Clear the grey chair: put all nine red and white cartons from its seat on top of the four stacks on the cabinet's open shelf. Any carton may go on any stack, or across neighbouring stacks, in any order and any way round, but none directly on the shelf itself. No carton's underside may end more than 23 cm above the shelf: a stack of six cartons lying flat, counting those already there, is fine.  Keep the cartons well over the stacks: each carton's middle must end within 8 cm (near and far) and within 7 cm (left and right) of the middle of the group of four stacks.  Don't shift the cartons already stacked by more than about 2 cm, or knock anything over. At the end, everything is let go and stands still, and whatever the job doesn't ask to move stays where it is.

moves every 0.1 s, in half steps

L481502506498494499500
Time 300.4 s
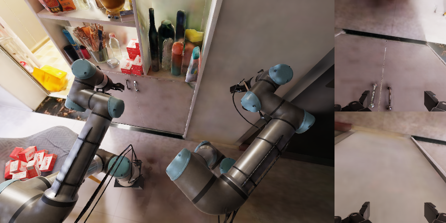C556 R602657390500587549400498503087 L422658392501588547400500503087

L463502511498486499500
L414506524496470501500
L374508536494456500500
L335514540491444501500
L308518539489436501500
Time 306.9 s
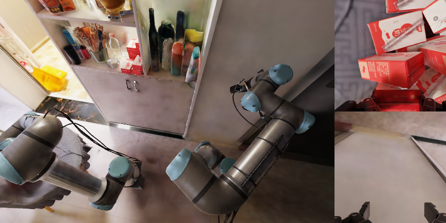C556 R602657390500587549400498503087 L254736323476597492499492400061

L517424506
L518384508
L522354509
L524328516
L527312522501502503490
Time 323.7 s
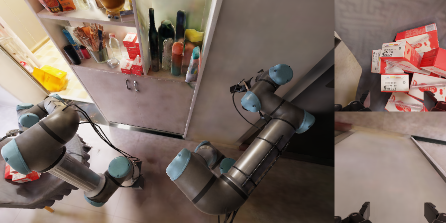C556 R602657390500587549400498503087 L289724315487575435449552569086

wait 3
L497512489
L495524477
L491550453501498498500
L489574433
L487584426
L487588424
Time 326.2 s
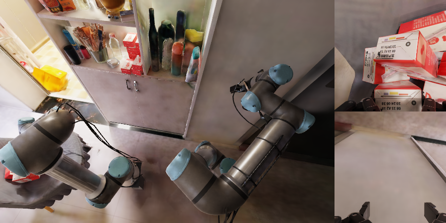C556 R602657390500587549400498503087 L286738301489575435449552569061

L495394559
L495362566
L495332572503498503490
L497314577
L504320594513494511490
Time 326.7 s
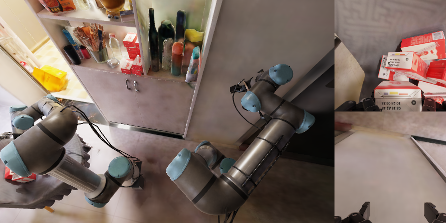C556 R602657390500587549400498503087 L285718311489575435449552569061

L511332611522490516490
L525366641539482528490
L535394668553476537490
L547418688566470543490
L554432704575466546490
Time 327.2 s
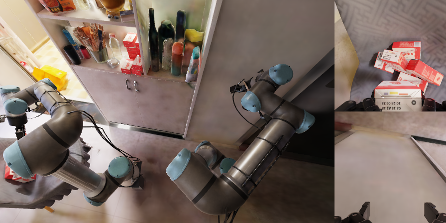C556 R602657390500587549400498503087 L289699332482585450436528571061

L563436709580464544490
L571438711584464539490
L580432708586466533490
L586426704588468527490
L596418699589470519490
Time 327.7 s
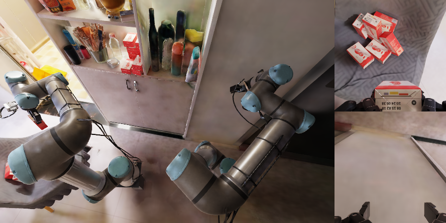C556 R602657390500587549400498503087 L299690363470594485422485560061

L602410692588472515490
L612402683587476506490
L619396675586478501490
L627388663584482494490
L632384654583484490490
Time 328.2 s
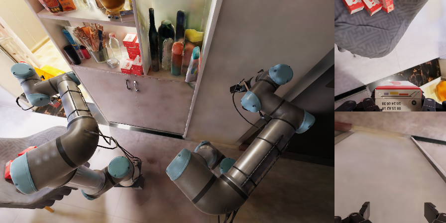C556 R602657390500587549400498503087 L315676390466591523416459537061

L640378642583488485490
L648372632582490483490
L655368617579494478490
L661364604578498473490
L666362589575502470490
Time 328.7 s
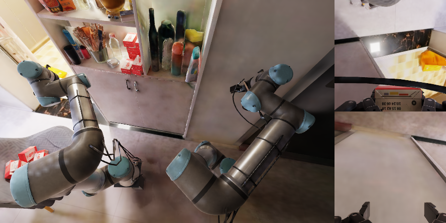C556 R602657390500587549400498503087 L335660408470579554412456516061

L673360577572506467490
L676358561569508464490
L680356547568512461490
L684356530565516458490
L685358515563520456490
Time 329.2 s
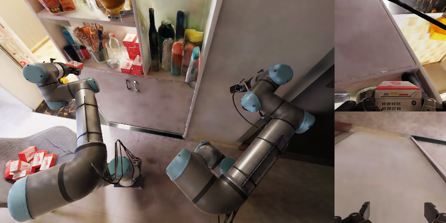C556 R602657390500587549400498503087 L363637419487555582404471504061

L686360499559524454490
L688360485558526454490
L685370482552528456490
L681380482547528459490
L673402501537524466490
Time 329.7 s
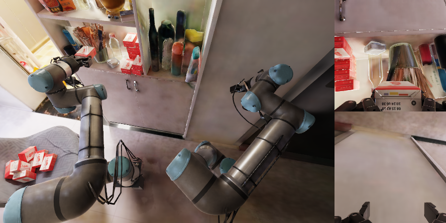C556 R602657390500587549400498503087 L390617419508530595401491511061

L664422519530520472490
L653448547521514482490
L644468567513508487490
L637484584509504492490
L633494595504502495490
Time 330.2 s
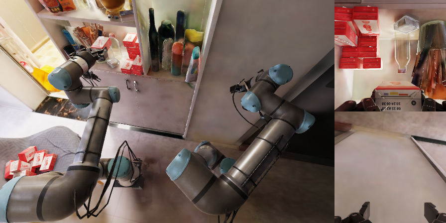C556 R602657390500587549400498503087 L413610426517519597402499517061

L628500602
L625500601
L604500585
L583500568
L557498544
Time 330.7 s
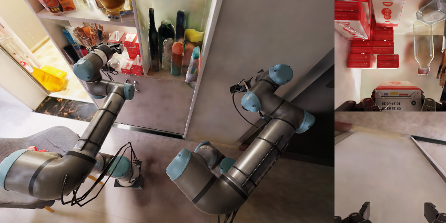C556 R602657390500587549400498503087 L429611440517518597402500518061

L535496527
L519496513
L511496506
L506496502
L504496501
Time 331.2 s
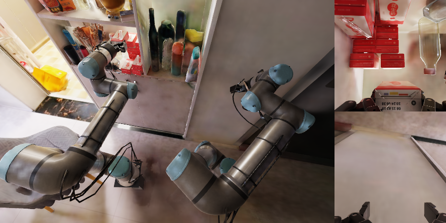C556 R602657390500587549400498503087 L432610442517518597402500518061

L502496501
L502496501
L502496501
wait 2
L506500513
L509502522
L518508552
L527514578
L530516601
L532518614
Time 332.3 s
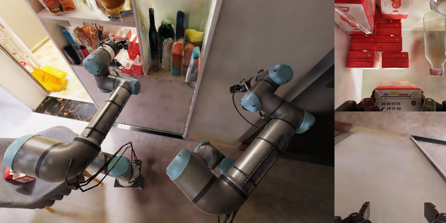C556 R602657390500587549400498503087 L435611451518518597402500518061

L532516620
L528514623
L526516612
L521518600
L512524571
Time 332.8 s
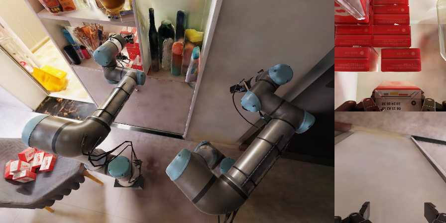C556 R602657390500587549400498503087 L440614468518518597402500518061

L508530547
L504528527
L500524513
L498518506
L499514502
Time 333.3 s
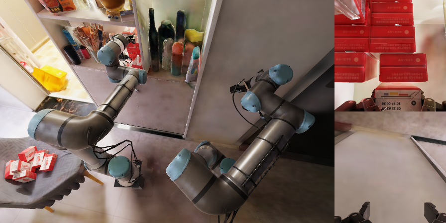C556 R602657390500587549400498503087 L441617472518517597402501518061

L497510501
L498506499
L498504499
L498504499
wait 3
L498502499499500502514
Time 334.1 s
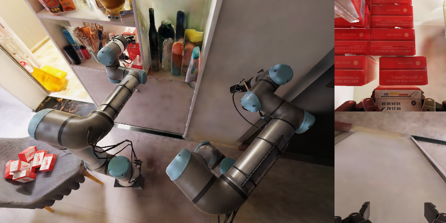C556 R602657390500587549400498503087 L441618472518518597402500518061

L498500499499500502512
L500500500500500500512
L500500500500500500512
L500498500500500500512
hold
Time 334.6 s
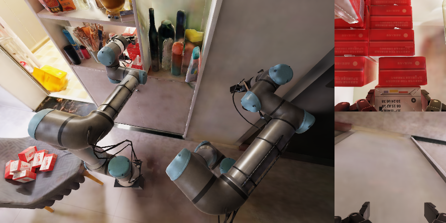C556 R602657390500587549400498503087 L441618472517518597402500518073

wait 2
L497498489
L497496478
L491492451
L486490428
L472488396
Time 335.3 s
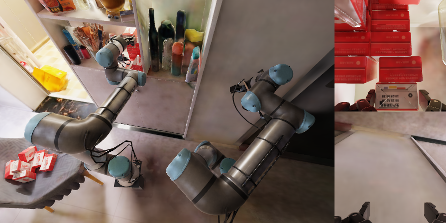C556 R602657390500587549400498503087 L440617469517518597402500518073

L457488370
L439490343
L423492325
L407498324499498497500
L398504327496494494500
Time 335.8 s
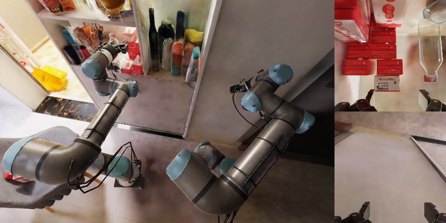C556 R602657390500587549400498503087 L430615445517518597402500517073

L375522361491484484500
L357538391484474473500
L335556432477462463509
L319570461471454454509
L308580476471446448513
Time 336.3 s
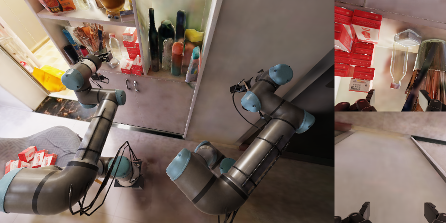C556 R602657390500587549400498503087 L408621430506525597401515502076

L302586480470442446513
L299588477471440442507
L300590469473438442500
L301590459475436441500
L302590449477436442500
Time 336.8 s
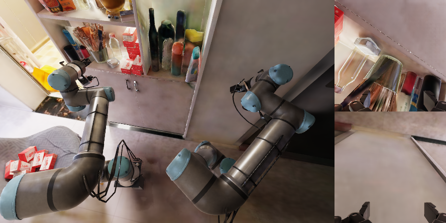C556 R602657390500587549400498503087 L381633427488539591412538472086

L306588437480434441500
L309588428482432441500
L313588416485432442500
L318588408487430443500
L324588397489428444500
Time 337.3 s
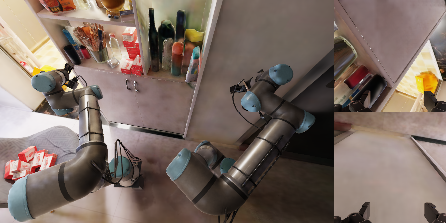C556 R602657390500587549400498503087 L352646417472554579442557441086

L329588388491428444500
L334586377493426445500
L341586369495426446500
L349586359497424446500
L355584353499424447500
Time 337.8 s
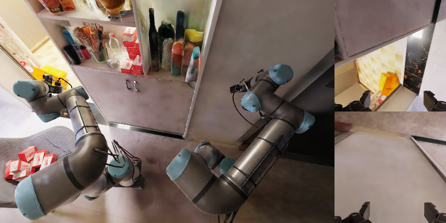C556 R602657390500587549400498503087 L324661397462568563491565424086

L364584345501422448500
L370584339500422449500
L381582332502422450500
L389582326502420450500
L399580321504420451500
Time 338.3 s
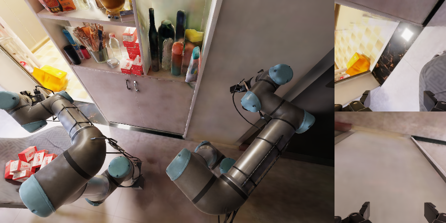C556 R602657390500587549400498503087 L305673372459579546538561431086

L408580315505418453500
L418580310505416453500
L425580306506416456500
L437578302506414456500
L446578301508414456500
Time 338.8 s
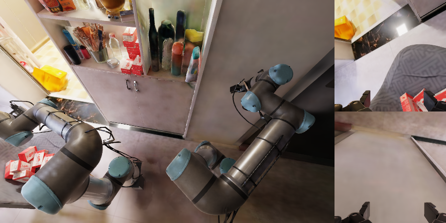C556 R602657390500587549400498503087 L293684347462586532574550454086

L458576298508414456500
L467576295509412459500
L479574293509412459500
L487574291509410459500
L492576297509412461500
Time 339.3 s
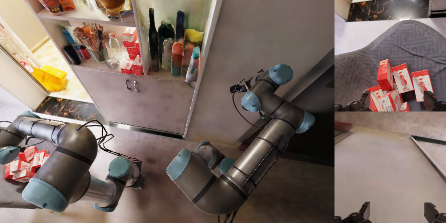C556 R602657390500587549400498503087 L287696313471594520595530500086

L494580302508414463500
L485596335508430469500
L475612367506444475500
L471606410503462484500
L470596446503478491500
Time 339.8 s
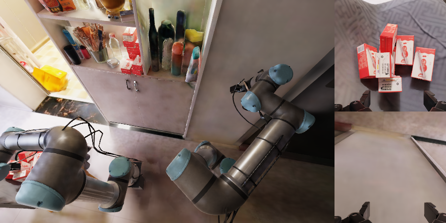C556 R602657390500587549400498503087 L285710290479597514593515534086

L476566471502488494500
L485544487501494498500
L494526494
L497514497
L498508499
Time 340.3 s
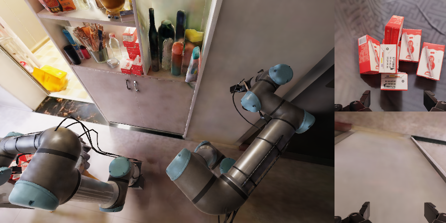C556 R602657390500587549400498503087 L282717287480597514592513537086

L498506499
L500504500
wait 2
L497518503499500497500
L491534508497500495500
L483570513496502494500
L474598521494502492500
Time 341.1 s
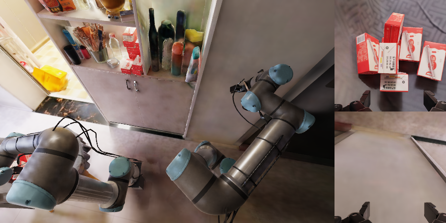C556 R602657390500587549400498503087 L281721288481597513592512537086

L472610520496502494500
L475614519496502494500
L482596515
L487576513
L493550508
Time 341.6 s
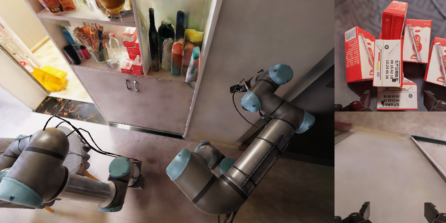C556 R602657390500587549400498503087 L278735290484598511593511536086

L496532505
L497518503500500500460
L499510502500500500460
L499506502500500500460
L499504502
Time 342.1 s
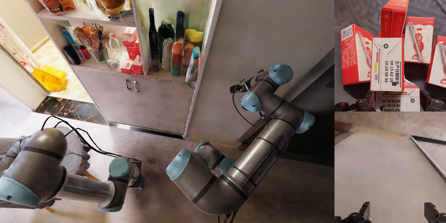C556 R602657390500587549400498503087 L278738290484598511593511536069

L499504502500500500460
L499504502500500500460
L501504503500500500460
L501504503500500500460
L501504503500500500460
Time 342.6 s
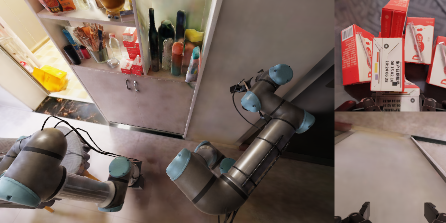C556 R602657390500587549400498503087 L277738290484598511592511536061

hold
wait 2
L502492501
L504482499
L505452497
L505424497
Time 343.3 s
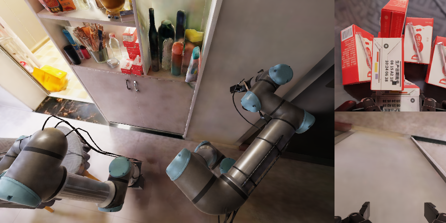C556 R602657390500587549400498503087 L278737290484598511593511536061

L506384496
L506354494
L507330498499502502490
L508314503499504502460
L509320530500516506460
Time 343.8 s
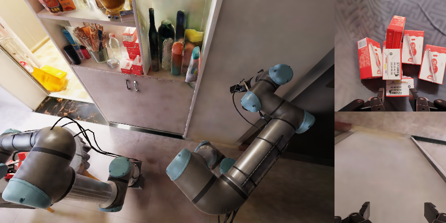C556 R602657390500587549400498503087 L279716290484598511593511536039

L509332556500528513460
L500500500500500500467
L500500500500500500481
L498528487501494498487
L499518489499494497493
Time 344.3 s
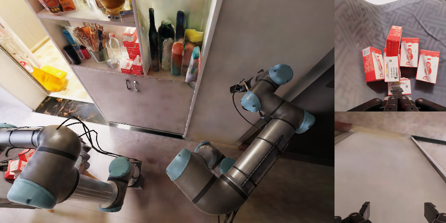C556 R602657390500587549400498503087 L279707292483598512594513532002

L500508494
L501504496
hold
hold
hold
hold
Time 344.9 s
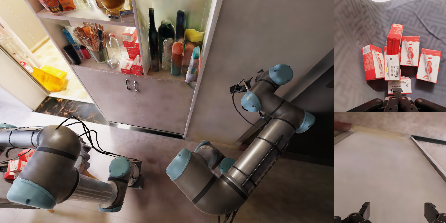C556 R602657390500587549400498503087 L279707291483598511593513533000

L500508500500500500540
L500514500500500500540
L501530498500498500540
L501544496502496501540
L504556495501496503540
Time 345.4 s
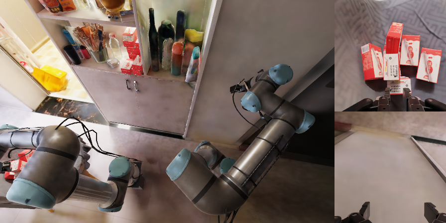C556 R602657390500587549400498503087 L279711291483598511593513534032

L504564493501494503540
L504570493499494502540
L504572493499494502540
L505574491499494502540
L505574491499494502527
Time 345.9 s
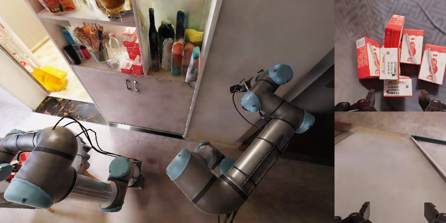C556 R602657390500587549400498503087 L280721290481598511592513537076

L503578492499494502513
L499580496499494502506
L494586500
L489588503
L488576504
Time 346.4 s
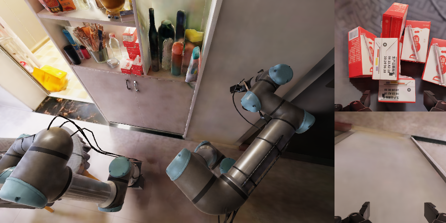C556 R602657390500587549400498503087 L280733289480598510591514539086

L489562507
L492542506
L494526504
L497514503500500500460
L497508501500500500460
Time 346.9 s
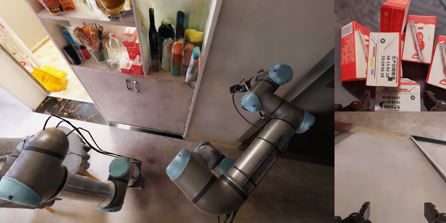C556 R602657390500587549400498503087 L279739290480598510591514540086

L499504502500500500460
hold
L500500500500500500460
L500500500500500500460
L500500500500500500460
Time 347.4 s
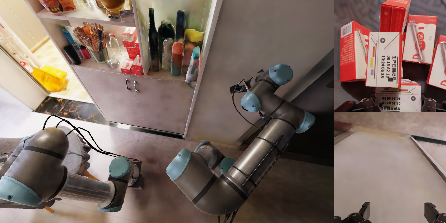C556 R602657390500587549400498503087 L279740290480598510591515540061

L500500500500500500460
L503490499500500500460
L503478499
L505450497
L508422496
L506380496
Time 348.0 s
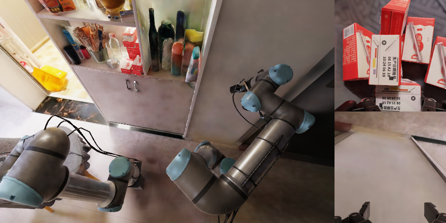C556 R602657390500587549400498503087 L279736290481598510591514540061

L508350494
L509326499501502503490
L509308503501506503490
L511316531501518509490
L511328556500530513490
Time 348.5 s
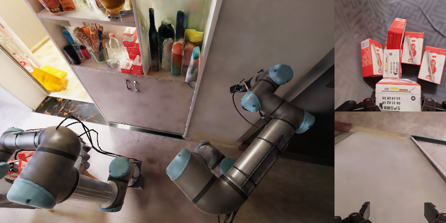C556 R602657390500587549400498503087 L280714290480598510591515538061

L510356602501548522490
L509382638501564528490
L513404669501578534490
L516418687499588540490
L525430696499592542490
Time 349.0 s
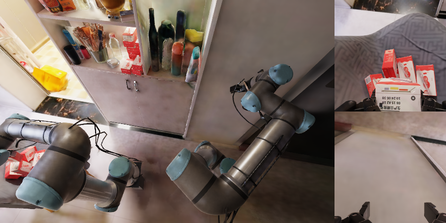C556 R602657390500587549400498503087 L282695311471594519596528505061

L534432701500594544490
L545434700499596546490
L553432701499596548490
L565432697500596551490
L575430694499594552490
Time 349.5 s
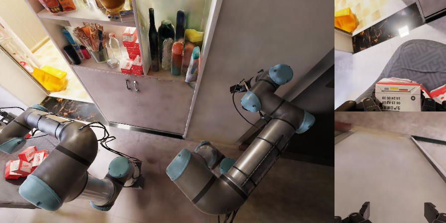C556 R602657390500587549400498503087 L288686341463586535578549461061

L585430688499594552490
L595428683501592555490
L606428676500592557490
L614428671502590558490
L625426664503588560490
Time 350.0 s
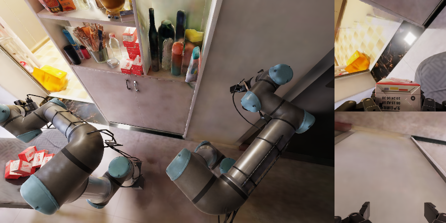C556 R602657390500587549400498503087 L302677369461575553535565433061

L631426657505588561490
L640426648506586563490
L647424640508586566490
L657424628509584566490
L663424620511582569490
